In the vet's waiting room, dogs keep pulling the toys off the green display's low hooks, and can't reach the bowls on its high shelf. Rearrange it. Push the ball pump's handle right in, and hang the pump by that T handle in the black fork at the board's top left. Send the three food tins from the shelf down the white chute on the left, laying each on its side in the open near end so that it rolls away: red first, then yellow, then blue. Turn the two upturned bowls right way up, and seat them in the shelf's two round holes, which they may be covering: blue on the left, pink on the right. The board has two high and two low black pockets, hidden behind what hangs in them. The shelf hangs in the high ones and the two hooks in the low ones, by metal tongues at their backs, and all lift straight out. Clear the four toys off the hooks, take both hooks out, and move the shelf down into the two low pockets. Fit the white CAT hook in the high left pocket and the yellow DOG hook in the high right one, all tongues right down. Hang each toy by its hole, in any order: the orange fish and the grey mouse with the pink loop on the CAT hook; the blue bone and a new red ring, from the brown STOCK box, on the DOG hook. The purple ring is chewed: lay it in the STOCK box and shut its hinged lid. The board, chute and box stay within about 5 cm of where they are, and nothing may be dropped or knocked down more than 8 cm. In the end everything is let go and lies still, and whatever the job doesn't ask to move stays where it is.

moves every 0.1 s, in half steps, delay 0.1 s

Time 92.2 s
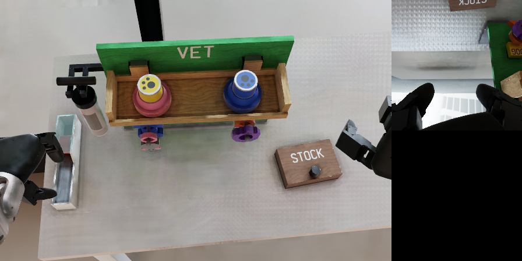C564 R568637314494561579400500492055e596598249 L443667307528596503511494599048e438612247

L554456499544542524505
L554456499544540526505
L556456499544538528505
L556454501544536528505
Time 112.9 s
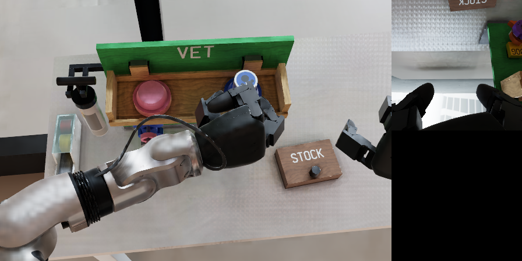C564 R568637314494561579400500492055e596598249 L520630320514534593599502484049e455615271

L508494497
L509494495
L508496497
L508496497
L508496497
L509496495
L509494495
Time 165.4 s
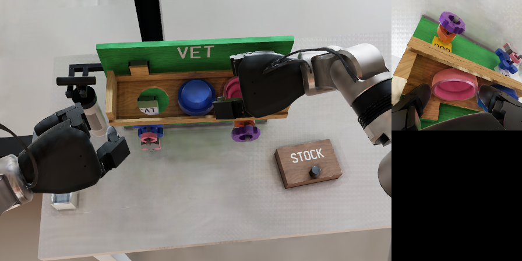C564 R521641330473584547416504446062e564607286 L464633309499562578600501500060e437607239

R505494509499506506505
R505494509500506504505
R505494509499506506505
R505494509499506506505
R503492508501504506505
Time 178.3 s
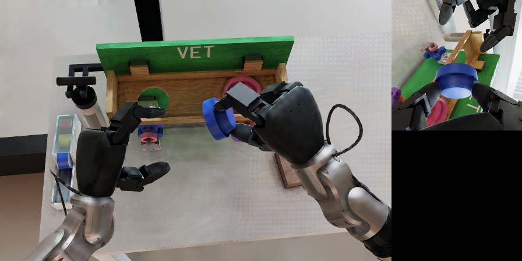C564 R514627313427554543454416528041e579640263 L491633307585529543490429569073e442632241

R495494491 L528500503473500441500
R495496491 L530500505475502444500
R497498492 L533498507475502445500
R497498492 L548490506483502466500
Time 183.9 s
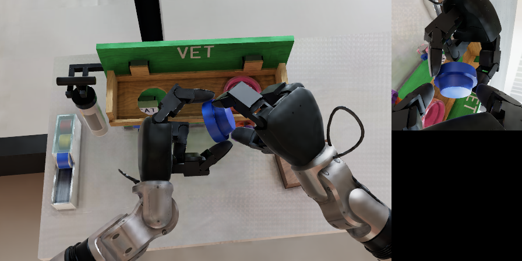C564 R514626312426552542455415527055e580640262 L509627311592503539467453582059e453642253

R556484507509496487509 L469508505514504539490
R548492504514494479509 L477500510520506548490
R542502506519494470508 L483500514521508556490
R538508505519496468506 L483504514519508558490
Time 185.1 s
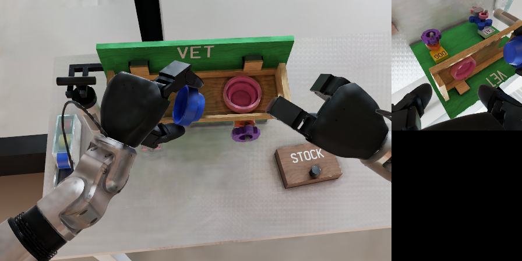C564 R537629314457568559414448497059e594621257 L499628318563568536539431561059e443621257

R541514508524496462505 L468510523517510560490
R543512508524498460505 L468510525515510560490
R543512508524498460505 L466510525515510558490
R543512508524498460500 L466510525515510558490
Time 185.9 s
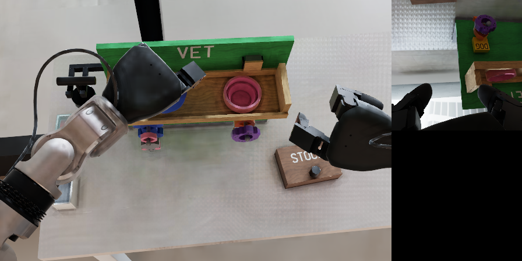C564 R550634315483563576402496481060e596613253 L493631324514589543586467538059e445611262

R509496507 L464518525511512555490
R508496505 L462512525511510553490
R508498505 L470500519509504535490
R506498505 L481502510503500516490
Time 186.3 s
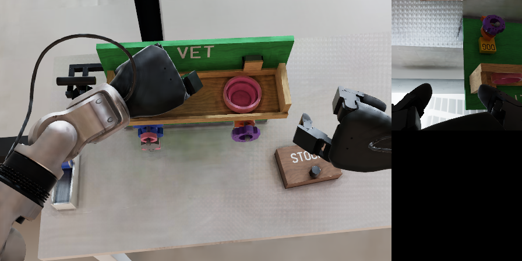C564 R551634316485561578402500481060e597612253 L488635327490587549596495528059e448609265

R508498505 L489498507
R508498505 L491492507
R508496505 L493490507
R508498505 L495490508
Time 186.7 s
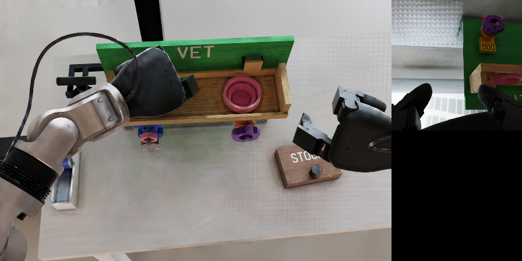C564 R551634316485561578402500481060e597612253 L487636327486587548596500527059e448609266

R508498505 L493488507
R508498505 L493488507
R508498505 L493488507504496500490
R508498505 L493490507504496498490
R506498505 L493490507504496498490
R504498502 L491490509504494498490
L491490509504494498490
L491490507504494498490
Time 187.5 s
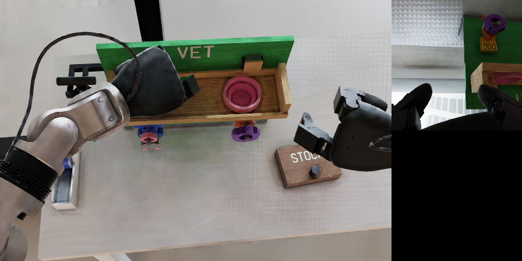C564 R551634316486561578402500482060e597612253 L487636328486586549596500527059e448609266

L491490507
L491492507
L489492507
L489492507
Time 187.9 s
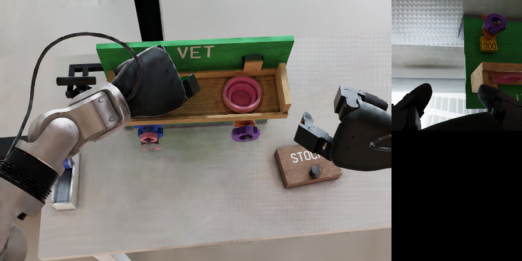C564 R551634316486561578402500482060e597612253 L487636328486586549596500527059e448609266

L489492507
L489492507
L489492507
L489492507
L489490507
L489490507
L493492505
L493492505
L493498505500498500490
L495506506
L498510504
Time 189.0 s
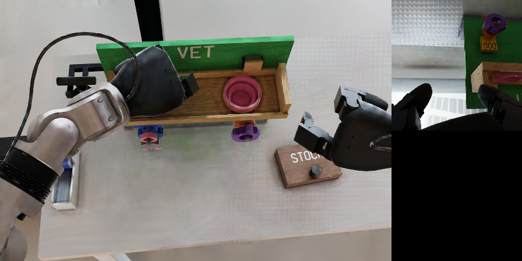C564 R552634316486561578402500482060e597612253 L487636328486586549596500528059e448609265

L498510504
L497510506
L497510506500498500490
L497512506
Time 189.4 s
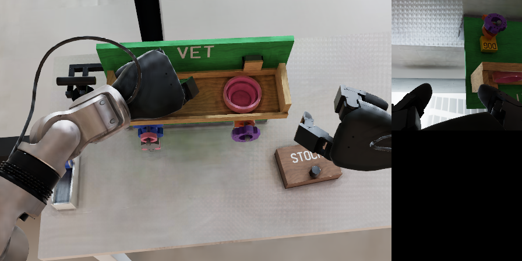C564 R552634316486561578402500482060e597612253 L487638328486586548596501527059e448610266

L495508506
L496502504502496500514
L495498506502496498514
L496498504502496500511
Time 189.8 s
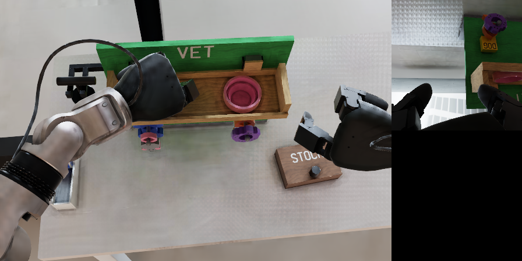C564 R552634316486561578402500482060e597612253 L487640328485587548596501528059e449611266

L496496504500498500507
L496496504500498500506
L496496504500498500505
L498496504502498498505
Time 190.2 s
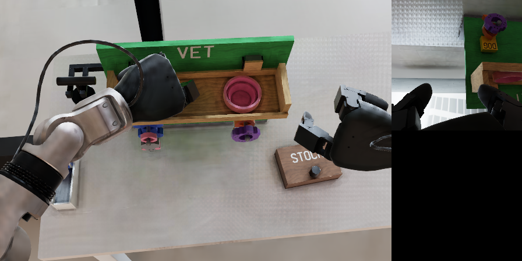C564 R552634316486561578402500482060e597612253 L487640328485587548596501528062e449611266

L498496504502498498505
L498494504502498498505
L495494506502498500505
L495496506502498500505
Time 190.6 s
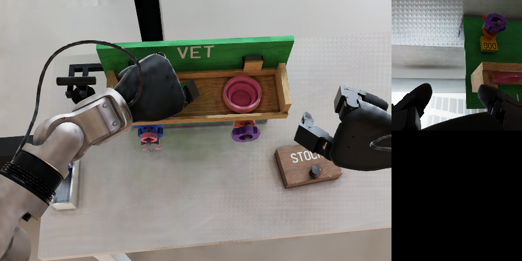C564 R552634316486561578402500482060e597612253 L487640328485586548596501528062e449611266

L495496506502498500505
L498494504500498498505
L498494504500498498505
L498494504500498498505
L500494504502498498505
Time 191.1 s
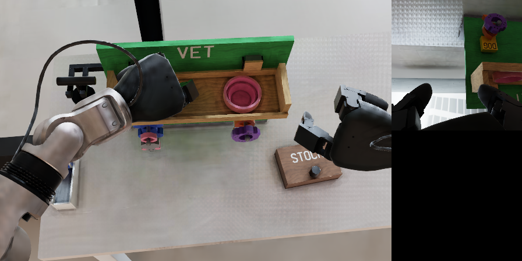C564 R552634316486561578402500482060e597612253 L487641328485586548596501528062e449611266

L500494504502498498505
L500494504502498498505
L498496504500498500505
L498496504500498500505
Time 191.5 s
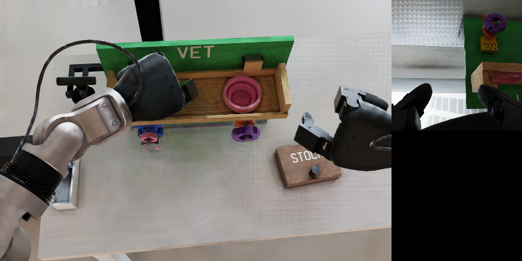C564 R552634316486561578402500482060e597612253 L487641328485586548596501528062e449611266

L498496504500498500505
L498494504502498498505
L498494504502498498505
L500494502502500498505
L498494504502498498505
L498494504502498498505
L496496504500498500505
L496496504500498500505
L498496504
L498496502
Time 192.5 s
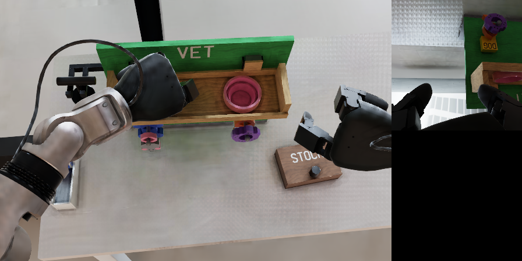C564 R552634316486561578402500482060e597613253 L487640328485586548596502528062e449610266

L500496502
L500494502
R484526501502500502510 L496468496
R466552501506502503510 L497442488
R453574504512502503509 L502452456514506501489
R449582503514502503507 L509478428528514505489
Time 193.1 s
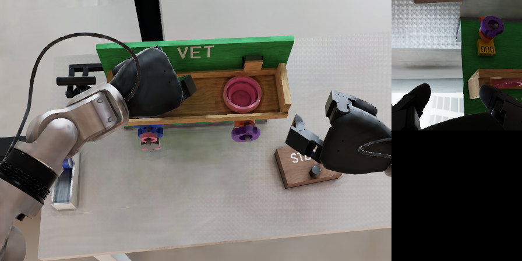C564 R548639317485560579401498484063e596618254 L486635327483586549596503529062e447609264

R457570504514502501506 L511506427533520507493
R468556503512502499506 L513516441535522507500
R464562503514504499505 L502546458543524508500
R452576502518504502505 L489574465551526509500
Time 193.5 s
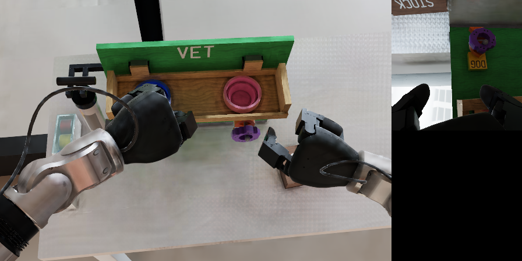C564 R541651318486554583401496485065e591630255 L486638315486576563598502519057e441610254

R442590499528508501505 L484600482554524507500
R436596496534510497505 L482610498552520507500
R438582492537508493505e442532543 L483620514545512508500
R447568489535506493505 L482624520541506510500
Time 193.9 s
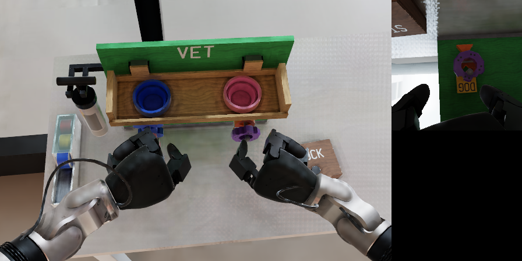C564 R532666319491541591400496492065e582642256 L484658311494556583600500507057e441622250

R465546483520502496505 L484612523533502509500
R481524484510498497505 L482600518525498510500
R491504489504496498505 L483560511513498509500
R485498491502494500505e497494512 L484530501505498509500
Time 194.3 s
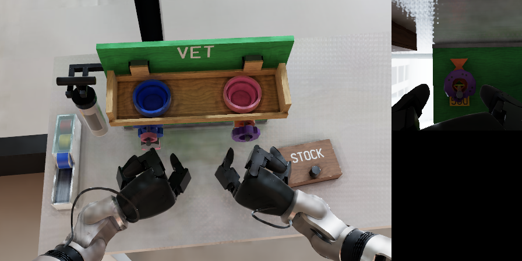C564 R528674318496531595400500496065e576644261 L484676315495540592600501505057e450638252

R483496492502494502505e497494512 L488510495
R485498493500494502505 L499506494
R489500491500496502505 L499506492
R487498493 L501506492
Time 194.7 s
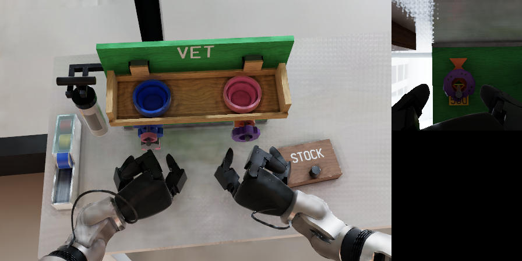C564 R528674318496531595400500496066e576644262 L482678316493538592600503506057e451640252

R487496493 L501506492
R487496493 L501508494
R485496493500494502500 L501506494
R485496493500494502500 L499506494
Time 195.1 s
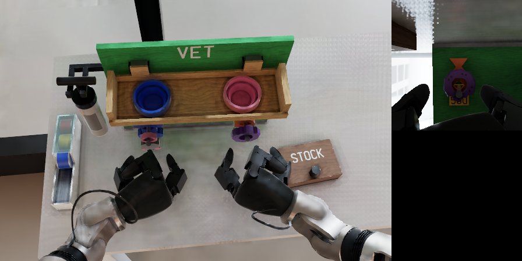C564 R528674318496531595400500496066e576644262 L482678316493538592600504506057e451640252

R485498493502494502500 L501506492
R485498493502494500500 L501506492
R487498493502494500500 L501506492
R485496491500494500500 L501506492
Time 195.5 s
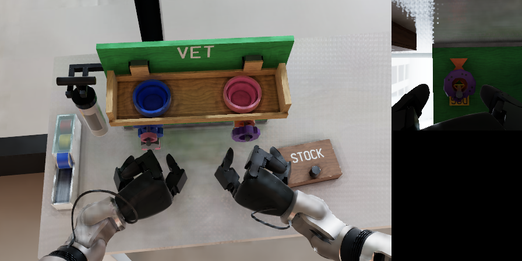C564 R528674318496531595400500496066e576644262 L482678316493538592600503506057e451640252

R485496493500494502500 L501506492
R485498491500494502500 L501504494
R485498493502492502500 L498504496
R485498493502494500500 L498504496
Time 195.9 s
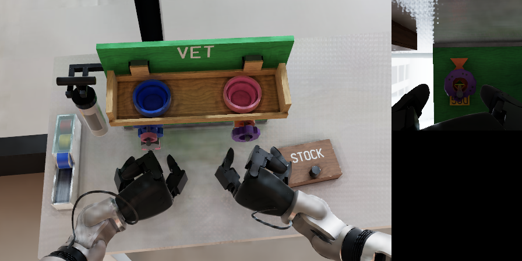C564 R528674318496531595400500496066e576644262 L483678316493538592600504506057e451640252

R485498493 L498506496
R485496493 L498506496
R483496490502494502500 L498506496
R481496490502492502500 L500504496
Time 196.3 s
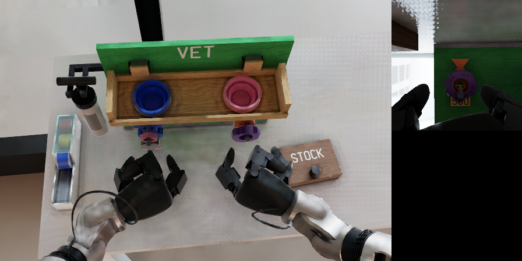C564 R528674318497531595400500497066e576644262 L482678316493538592600504506057e451640252

R481496490502492502500 L500504496
R483496490500492502500 L500504496
R483496490500492502500 L500504496
R483496490500494502500 L500504496
R483498492502494502500 L500504496
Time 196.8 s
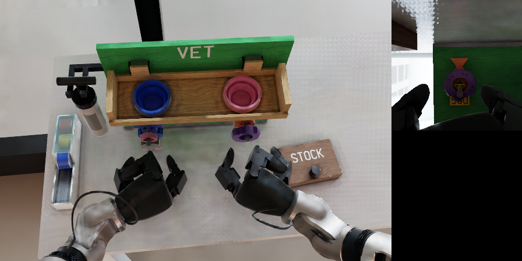C564 R528674318496531595400500496066e576644262 L482678316493538592600504506057e451640252

R485498493502494500500
R485498493502494500500
R485496493502494502500
R485496493502494502500
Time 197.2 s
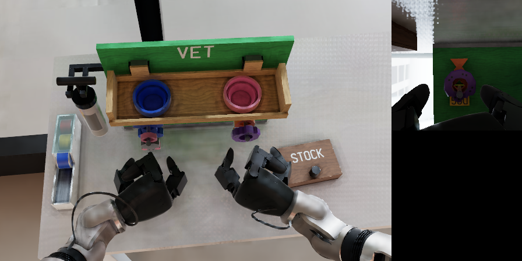C564 R528674318497531595400500497066e575644262 L482679315493539592600504506057e451640252

R484498501502492502500 L497500510
R481498508500492502500 L496500518
R483498512500494502500 L496500522
R485498507 L494498518
R485500507500494500500e488490523 L494498518
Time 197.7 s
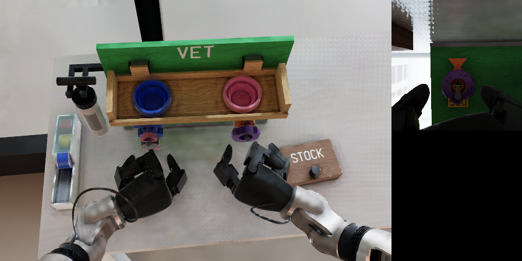C564 R527674320495531595400499495066e574644264 L482679317494538592600505504057e453641254

R485498509500494500500e486486527 L496498518
R485500509500494500500 L496498522500498496500
R489508505 L494496522
R488504503500494502500 L495496516
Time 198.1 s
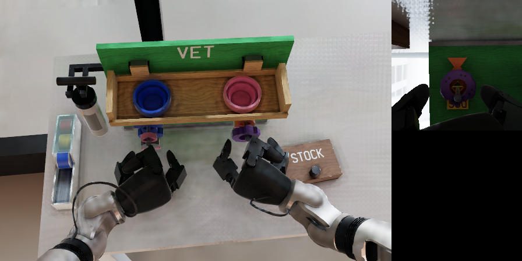C564 R527674323495531595400500495066e573642267 L482679320495538592600504504057e454641255

R486500499502494502500 L495496510
R486498497502494500500 L497496506
R486496495 L499496506
R484496495 L499496506
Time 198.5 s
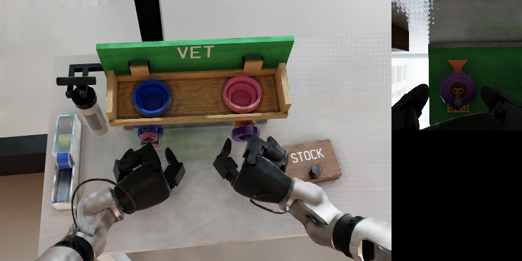C564 R527675323495531595400499495066e572642267 L482679320494538592600504504057e455642256

R484496495 L499496506
R484496495 L499494506
R484496495502494502500 L499494506
R484496495 L499494506
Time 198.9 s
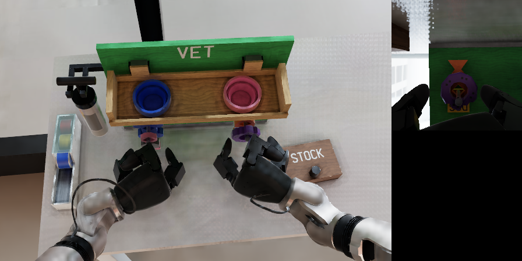C564 R527675324495531595400499495066e572642267 L482680320494538592600504504057e455642256

R488496495 L499494506
R490496495 L499494506
R490498495 L499494506
R490498495 L499494506
R490498495 L497494506
R490498495 L498496504
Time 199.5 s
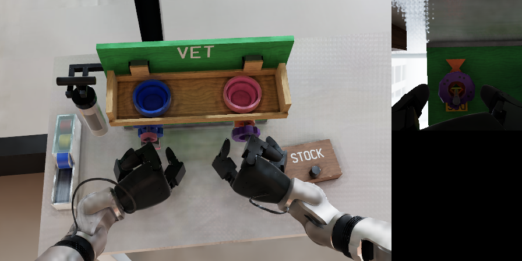C564 R527674323494531595400499494066e572643267 L482679321494538592600504505057e455642256

R490498495
R490498495
R490498495
R490498495
R490498495
R492498497
R494498497
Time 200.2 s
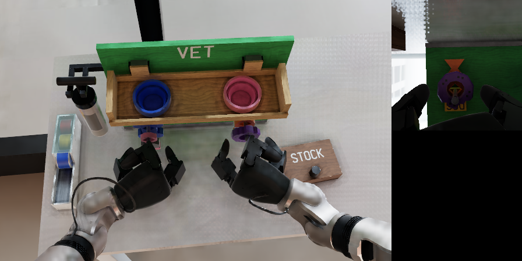C564 R526674323493531595400499493066e572643267 L482679321494538592600503505057e455641256

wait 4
R499500506 L499500508
R501502514500500498500 L499500512502498500500
R505504516 L497502514
R506504519 L499502514
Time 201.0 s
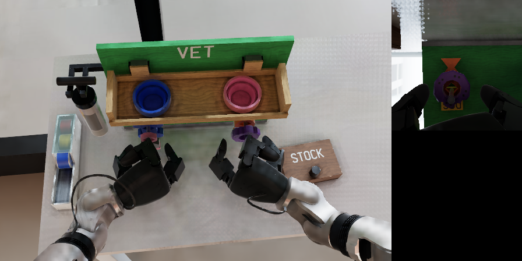C564 R525674324492530595400500492066e571643268 L481679322493538592600503506057e456642257

R506504519498504500500 L499502516
R506504521 L501504514
R507504515498504500463 L499504508500500500460
R507502509498504500463 L500502504500500500460
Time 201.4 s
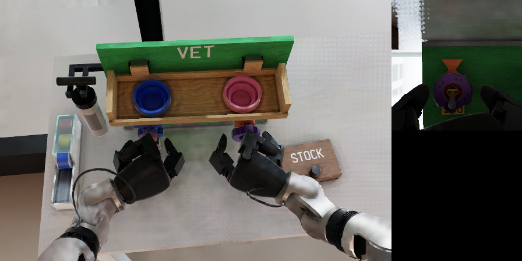C564 R525675326493530595400500492063e569643268 L481679325493537593600503506052e458642259

R506500505498502500473 L502502500500500500470
R504500502498502500483 L504502500498500500484
R504500502500502500483 L504500500500500500484
R504500504500502500483 L504502500500500500484
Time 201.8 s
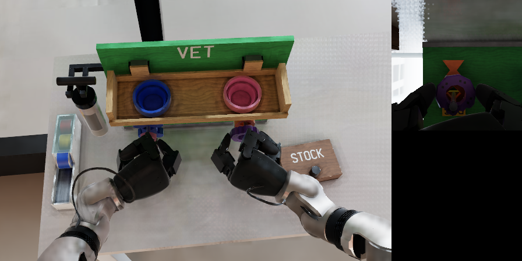C564 R526675327493531595400500493051e569643268 L481679325492537592600503507033e458642259

R504500504
R504500502
L504502498
L504502498
